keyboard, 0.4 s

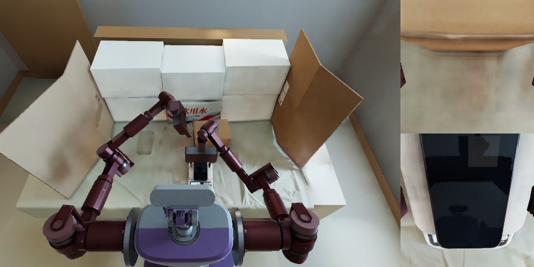R 30 1172 581, -1 100 -1, 100 1 1, 92. L -41 1108 779, 37 93 4, 11 -1 -99, 92. Camera 1245, 2 83 56, 100 -3 0

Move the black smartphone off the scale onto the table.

R> d1 f21 L> x1
